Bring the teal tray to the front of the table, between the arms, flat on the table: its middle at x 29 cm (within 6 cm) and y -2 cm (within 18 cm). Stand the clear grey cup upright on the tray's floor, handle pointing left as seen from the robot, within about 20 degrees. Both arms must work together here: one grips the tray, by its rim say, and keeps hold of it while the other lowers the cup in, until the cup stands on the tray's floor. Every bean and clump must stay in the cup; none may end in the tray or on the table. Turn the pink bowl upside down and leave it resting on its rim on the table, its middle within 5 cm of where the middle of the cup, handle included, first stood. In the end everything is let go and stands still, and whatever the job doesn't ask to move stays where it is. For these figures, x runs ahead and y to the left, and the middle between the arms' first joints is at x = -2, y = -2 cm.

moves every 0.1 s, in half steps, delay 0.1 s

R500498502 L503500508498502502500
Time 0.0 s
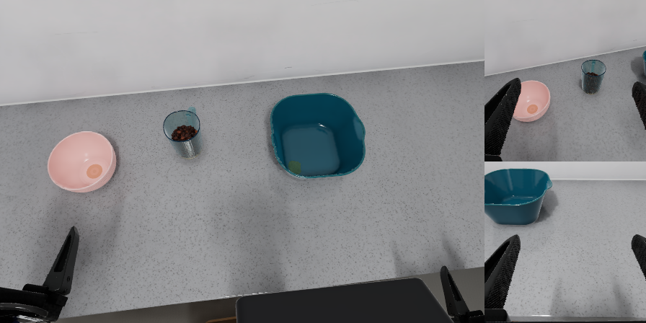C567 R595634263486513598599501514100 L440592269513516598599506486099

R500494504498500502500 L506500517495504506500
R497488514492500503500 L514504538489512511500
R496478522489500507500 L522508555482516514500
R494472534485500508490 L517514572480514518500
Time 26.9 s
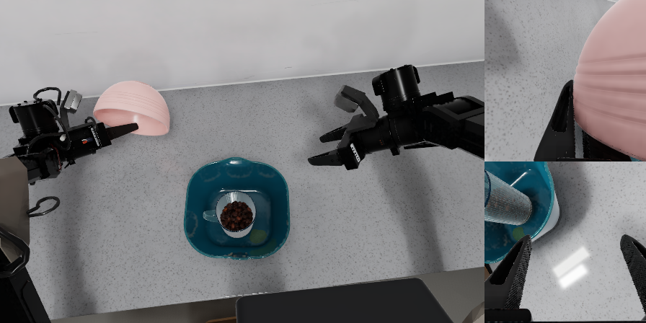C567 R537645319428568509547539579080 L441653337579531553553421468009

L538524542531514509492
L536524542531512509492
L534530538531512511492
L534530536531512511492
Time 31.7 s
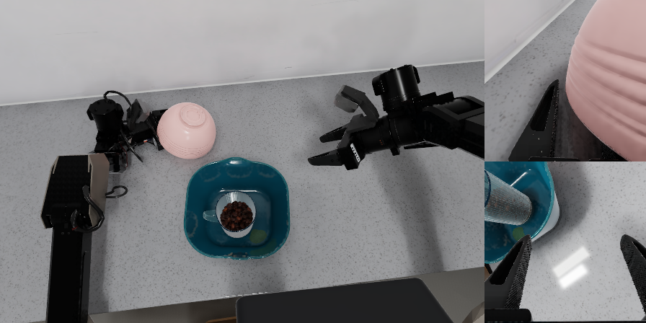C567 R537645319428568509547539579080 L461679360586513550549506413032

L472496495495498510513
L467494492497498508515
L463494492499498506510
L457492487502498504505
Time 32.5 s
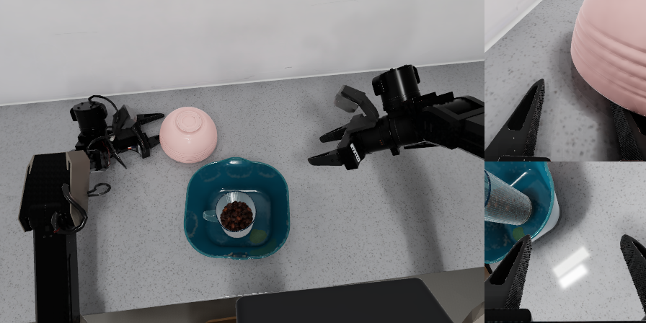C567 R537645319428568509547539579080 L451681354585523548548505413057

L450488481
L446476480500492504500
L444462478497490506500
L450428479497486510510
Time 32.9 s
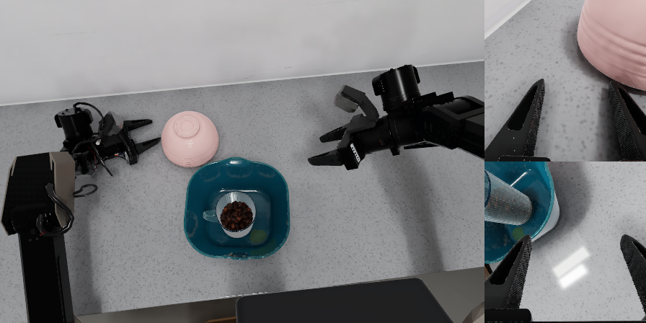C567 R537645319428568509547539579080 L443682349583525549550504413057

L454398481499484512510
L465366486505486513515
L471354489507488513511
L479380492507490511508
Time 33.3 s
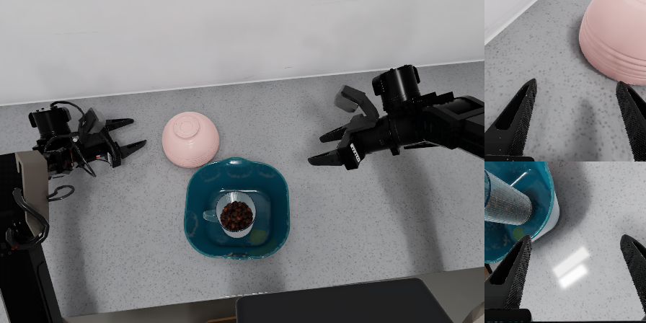C567 R537645319428568509547539579080 L436670344577535554557500418074

L482406496507492509500
L490442499508496505500
L492466501506498503500
L494478503506500501500
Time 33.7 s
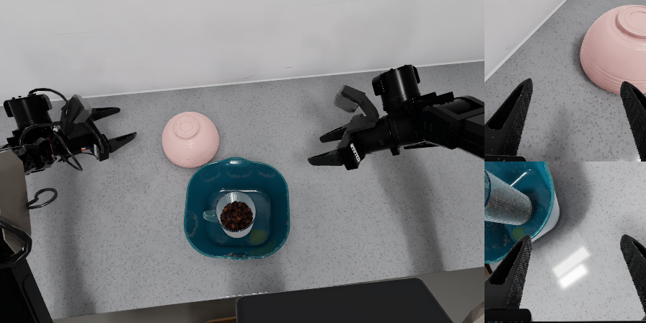C567 R537645319428568509547539579080 L434658342573538557560503420079

L493480505
L493480505506498503500
L495480506506500503500
L496484504
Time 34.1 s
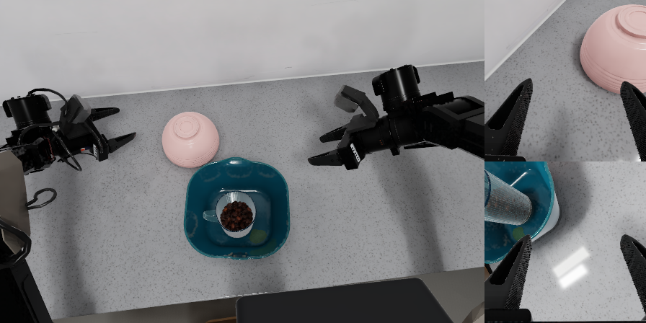C567 R537645319428568509547539579080 L434658342573538557561503420079

L496486504
L498492502
L500496500
hold
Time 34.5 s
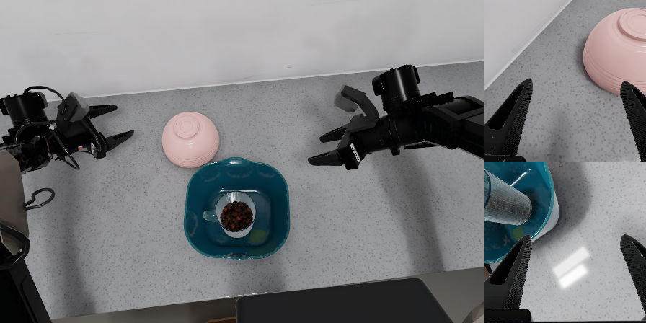C567 R537645319428568509547539579080 L433657343573537558561505421079

hold
hold
hold
hold
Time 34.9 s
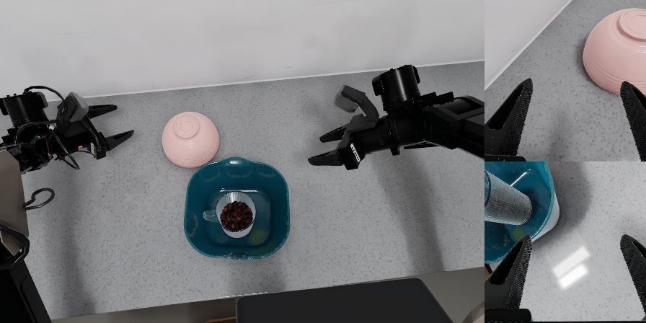C567 R537645319428568509547539579080 L433656342573537558561505421079

hold
hold
hold
hold
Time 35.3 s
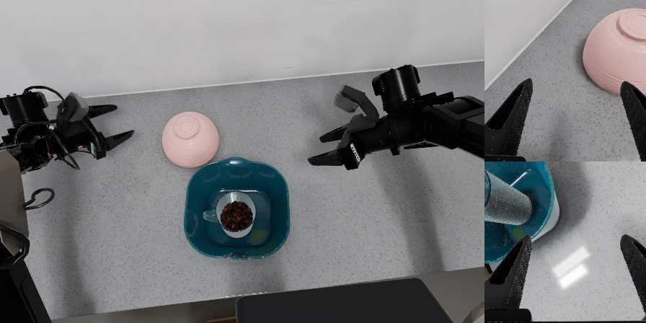C567 R537645319428568509547539579080 L433656342573537558560505421079

hold
hold
hold
hold
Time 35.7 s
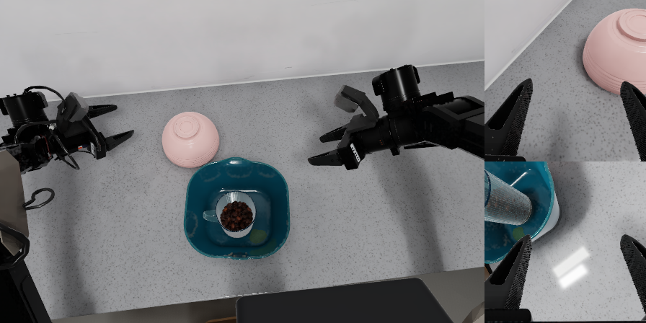C567 R537645319428568509547539579080 L433656342573537558560505421079

done
